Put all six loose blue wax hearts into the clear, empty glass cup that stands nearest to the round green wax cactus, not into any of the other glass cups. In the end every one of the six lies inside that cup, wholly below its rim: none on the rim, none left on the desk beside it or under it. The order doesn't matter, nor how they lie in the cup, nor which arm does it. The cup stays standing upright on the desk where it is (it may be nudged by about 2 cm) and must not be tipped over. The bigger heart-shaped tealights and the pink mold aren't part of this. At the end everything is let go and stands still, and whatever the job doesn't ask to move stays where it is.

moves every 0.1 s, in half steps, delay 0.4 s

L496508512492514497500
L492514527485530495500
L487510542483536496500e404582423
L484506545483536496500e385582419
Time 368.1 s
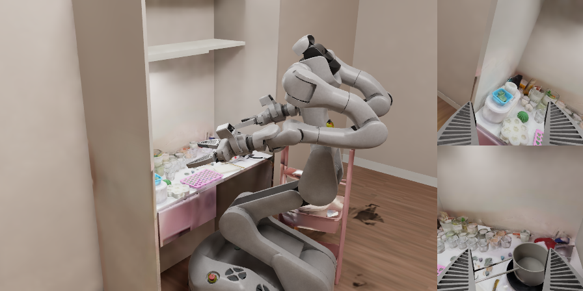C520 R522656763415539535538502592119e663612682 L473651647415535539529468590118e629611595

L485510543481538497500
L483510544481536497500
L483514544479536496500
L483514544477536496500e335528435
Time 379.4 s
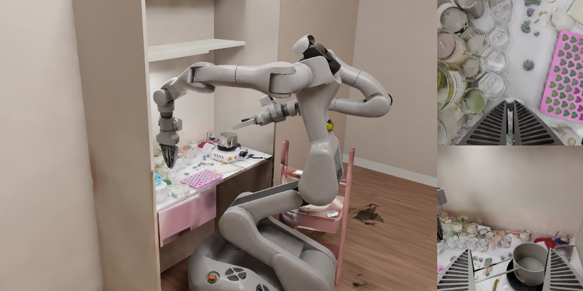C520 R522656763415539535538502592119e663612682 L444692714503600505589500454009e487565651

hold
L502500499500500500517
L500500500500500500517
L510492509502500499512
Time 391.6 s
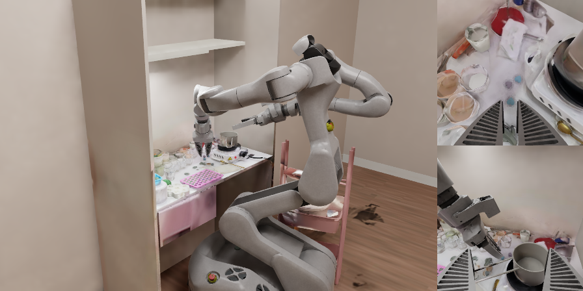C520 R522656763415539535538502592119e663612682 L480699769501590543600501496023e492589657

L504508505
L502510506
L502508506
L502506506
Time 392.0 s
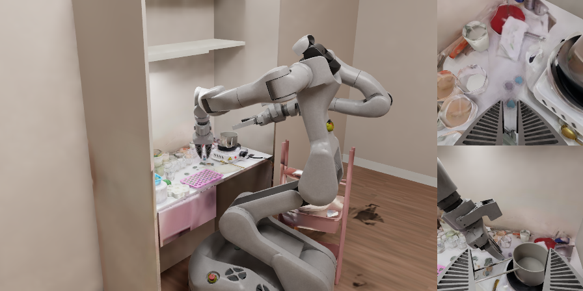C520 R522656763415539535538502592119e663612682 L480701770501590543600501496023e494589659

L502506506
L503504503
hold
hold
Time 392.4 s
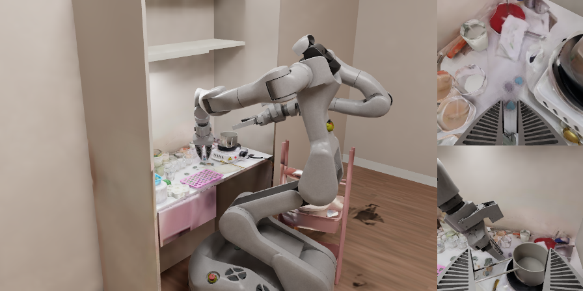C520 R522656763415539535538502592119e663612682 L481703771501590543600501496023e495590661

hold
hold
L501498502500500500483
L501498502500500500483
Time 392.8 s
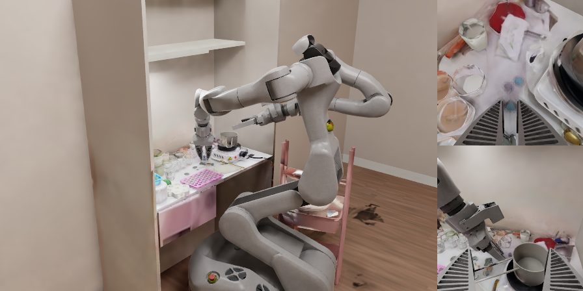C520 R522656763415539535538502592119e663612682 L481704771502590543600500496023e496590661

L499486492500500500492
L497472482
L490460465
L483456453
L472460442
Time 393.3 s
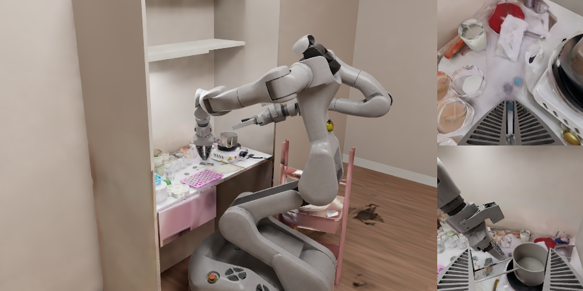C520 R522656763415539535538502592119e663612682 L481704771501590544600501495009e495590660

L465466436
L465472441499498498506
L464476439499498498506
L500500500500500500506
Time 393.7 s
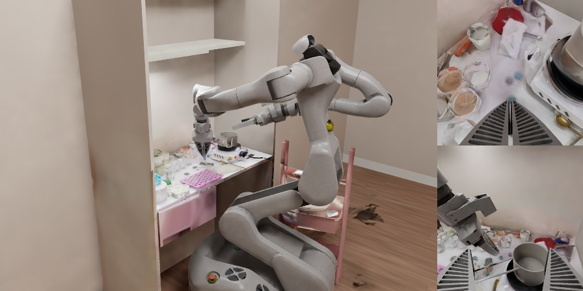C520 R522656763415539535538502592119e663612682 L480696765502590544600501495001e490588652

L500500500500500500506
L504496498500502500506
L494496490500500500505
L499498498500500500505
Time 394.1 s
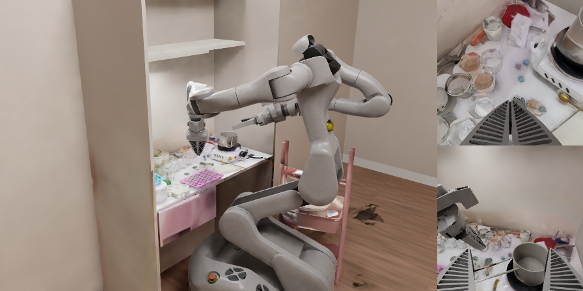C520 R522656763415539535538502592119e663612682 L474692755502590544600500496000e485586642

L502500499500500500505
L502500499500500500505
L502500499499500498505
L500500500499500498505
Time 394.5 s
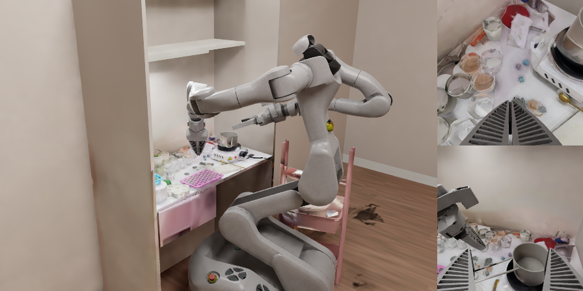C520 R522656763415539535538502592119e663612682 L474692755502590544600501495001e485586642

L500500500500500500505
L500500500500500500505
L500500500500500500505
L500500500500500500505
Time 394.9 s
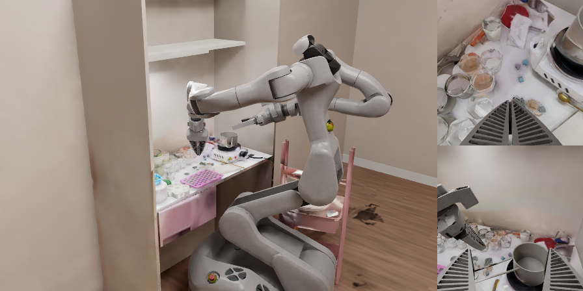C520 R522656763415539535538502592119e663612682 L474692755502590544600500495001e485586642

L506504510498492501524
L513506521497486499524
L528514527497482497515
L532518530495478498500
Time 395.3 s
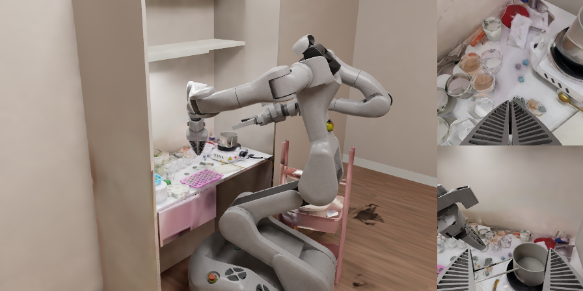C520 R522656763415539535538502592119e663612682 L474692755502590544600500495001e485587643

L536522531492478497500e530516553
L535522527494482496500e527504551
L519514525496484500500
L512508523498488501500
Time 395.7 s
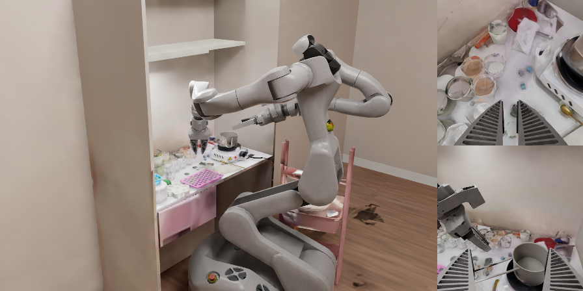C520 R522656763415539535538502592119e663612682 L475692760496590543600501506023e487590647

L518510517499492498500
L513512512
L511510511e505480517
L507508512499498498500e506476519
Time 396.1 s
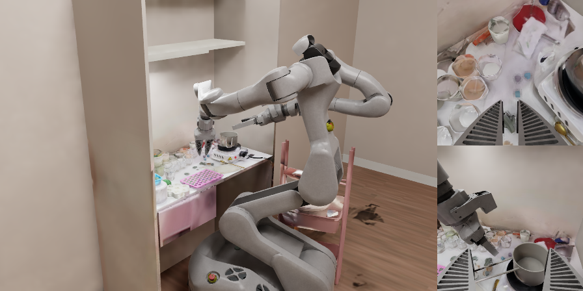C520 R522656763415539535538502592119e663612682 L479695765492592539598501519023e492592656

L491498515
L497500514501496502500
L499502509
L502502506e502490506
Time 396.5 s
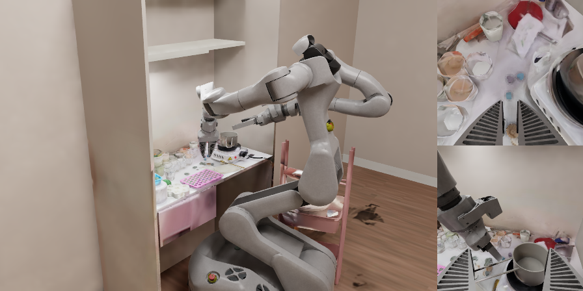C520 R522656763415539535538502592119e663612682 L483699767492592537598500521023e495592659

L500500504e500488504
L491496504
L494496502
hold
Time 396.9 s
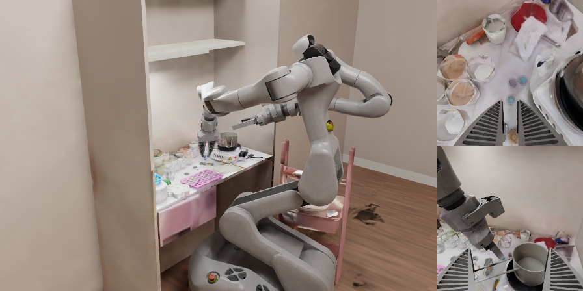C520 R522656763415539535538502592119e663612682 L482699768491592537597500523023e496590661

hold
hold
hold
L498508505
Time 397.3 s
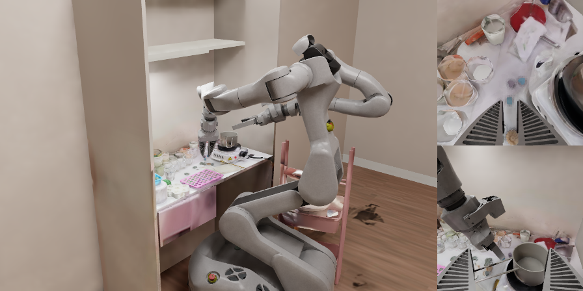C520 R522656763415539535538502592119e663612682 L482699769491592537597500523023e496589662

L497514508
L497514508
L499510507
L498508505
L498508505
L498510505
L500508504
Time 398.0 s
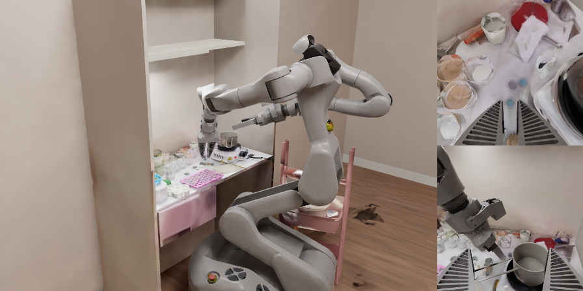C520 R522656763415539535538502592119e663612682 L482701770491592538597500523023e497589664

L499506503e506488509
L499506503e506488509
L496498506
hold
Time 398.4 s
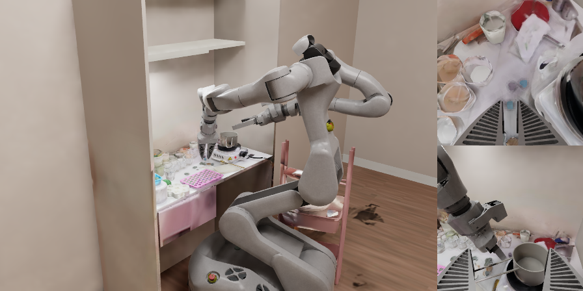C520 R522656763415539535538502592119e663612682 L482703771491592538597500523023e499589665

hold
hold
L500500500500500500477
L500500500500500500477
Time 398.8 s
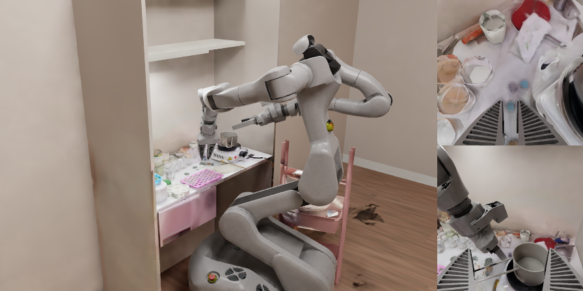C520 R522656763415539535538502592119e663612682 L481704771491592538597500523023e500588667

L500500500500500500491
L500500500500500500493
L500500500500500500493
L500500500500500500493
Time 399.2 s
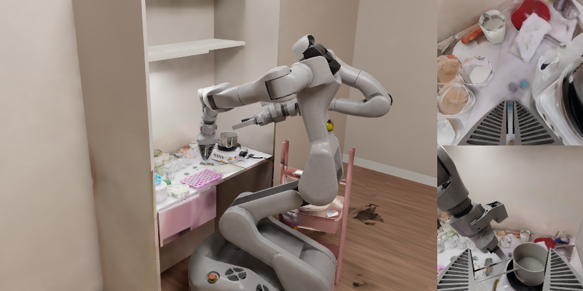C520 R522656763415539535538502592119e663612682 L481704771491592538597500523008e500588667

L501486491
L500472485
L496460465
L489456453
L476462441499502498493
L471470434499504498493
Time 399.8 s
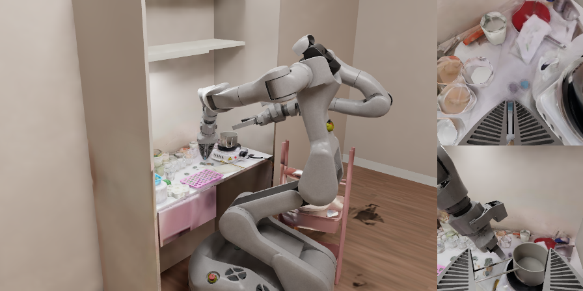C520 R522656763415539535538502592119e663612682 L481702771490592538597501524008e498588665

L467474436498504501493
L467480436498506501493e468468444
L462482433498506501493e470462441
L454478439501504502493
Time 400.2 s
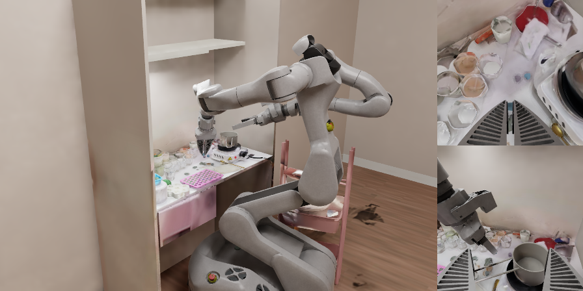C520 R522656763415539535538502592119e663612682 L479695764491592538597500523008e491587656

L454482441502504499493
L454492435500506500493
L453492437501506502493
L455492438501506502493
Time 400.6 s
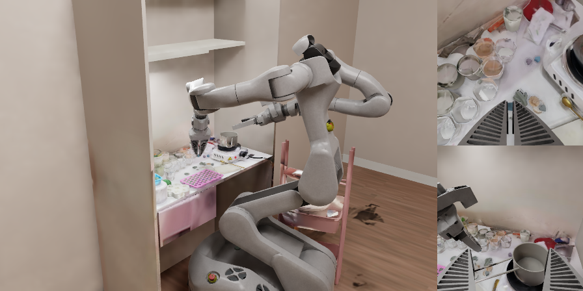C520 R522656763415539535538502592119e663612682 L473691750493592538598500519008e484582643

L455494436e490468450
L454496439500504500493e492468454
L449490443501506502493
L450492441501506502493
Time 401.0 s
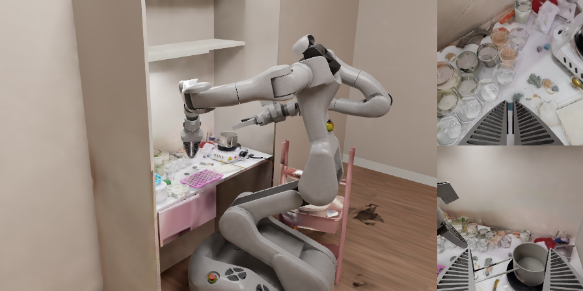C520 R522656763415539535538502592119e663612682 L465689738495592538599499514008e481578632

L456496440
L472494464
L477496470501502502493
L479500470501506502493
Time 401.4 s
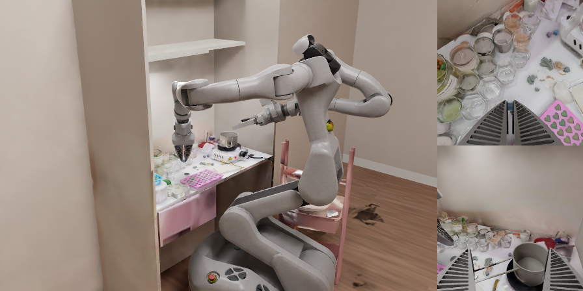C520 R522656763415539535538502592119e663612682 L458689728496592538599499511008e480574624

L476500467
L479498474
L484498481500502500493
L490506487
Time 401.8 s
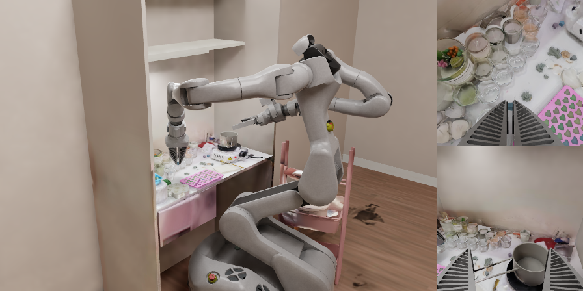C520 R522656763415539535538502592119e663612682 L451689718497592539600500508008e479572617

L490510491
L493512492
L494512491
L496512491
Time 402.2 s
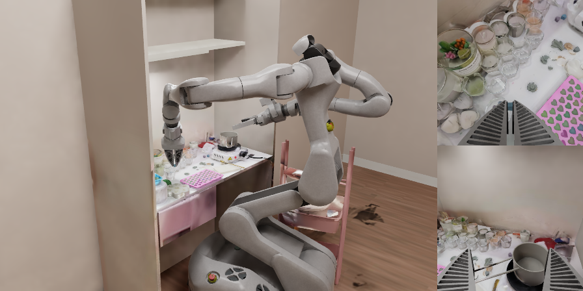C520 R522656763415539535538502592119e663612682 L448689713498592539600500506008e480570614

L496514491
L497512493
L498508494
L498504496
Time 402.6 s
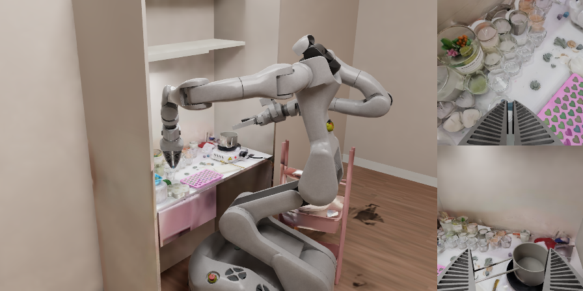C520 R522656763415539535538502592119e663612682 L447690713498592539600500506008e480571613

L498504496
L498504496
hold
hold
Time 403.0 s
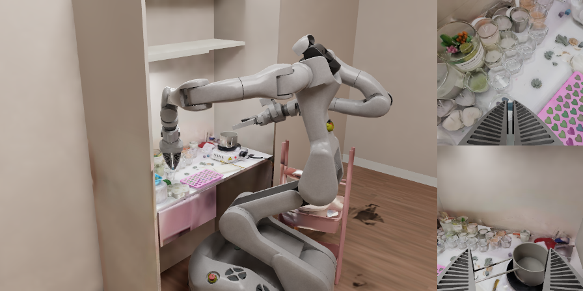C520 R522656763415539535538502592119e663612682 L446692712498592539600500506008e480572613

hold
L500500494
L498500490
L500500489
L502498495
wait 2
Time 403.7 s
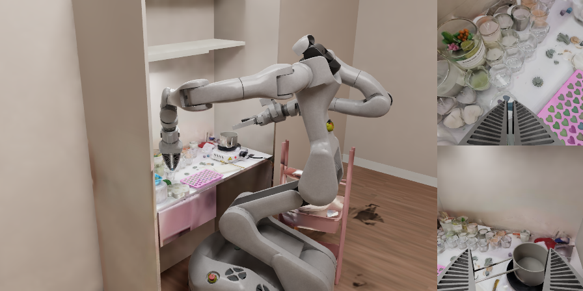C520 R522656763415539535538502592119e663612682 L446692711498592539600500507008e480572613

hold
hold
hold
hold
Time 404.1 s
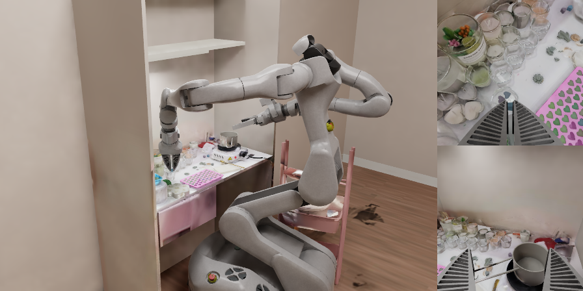C520 R522656763415539535538502592119e663612682 L446693709498592539600500507008e480572611

hold
hold
L500500504
L502500510
L503500512
L500500506
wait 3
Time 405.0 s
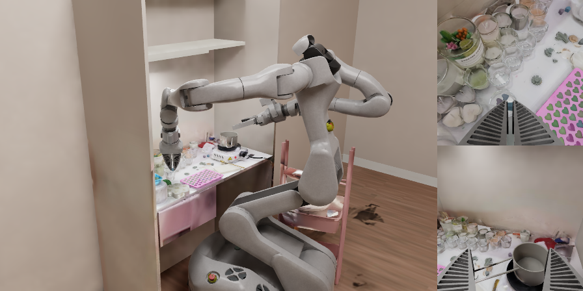C520 R522656763415539535538502592119e663612682 L446692710498592539600500506008e480572612

hold
hold
hold
hold
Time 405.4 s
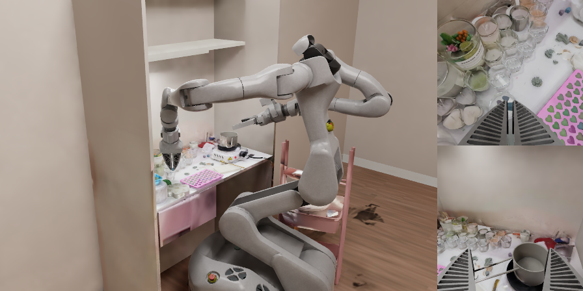C520 R522656763415539535538502592119e663612682 L446692711497592539600500506008e480572612

hold
L500500500500500500514
L500500500500500500513
L508494514500502500512
L514488529501504502500
L524486549503508501500
L533488560504510500500
L539490568504510500500
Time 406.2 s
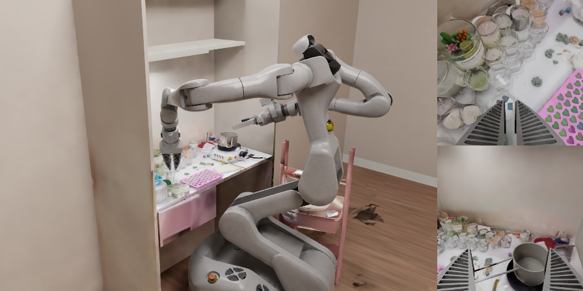C520 R522656763415539535538502592119e663612682 L446692711498592539600500506017e480572613

L538494571504510500500
L539496570504510500500
L539498570504510500500e504522542
L538496573505510502500e505524543
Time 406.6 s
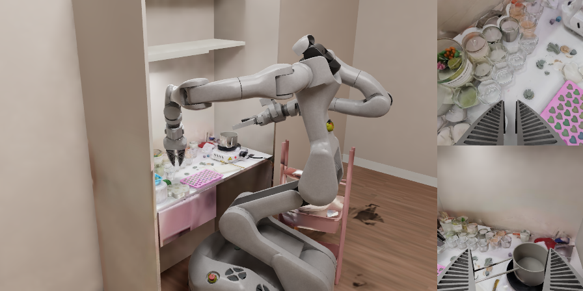C520 R522656763415539535538502592119e663612682 L451690720499592540600500502018e479572618

L541506563503510501500
L526506537501508502500
L522500543503508501500
L528498558503508501500
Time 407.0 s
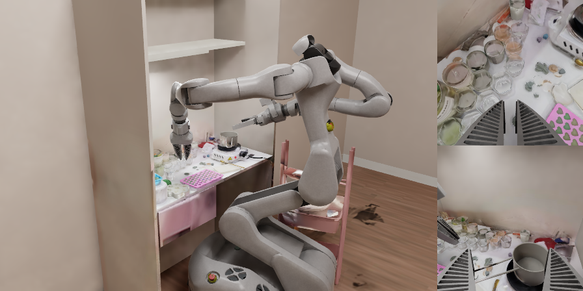C520 R522656763415539535538502592119e663612682 L458688734501590543600501495018e480574626

L538498571505510502500
L526500548503508503500
L523500547503508501500
L528502558503508501500
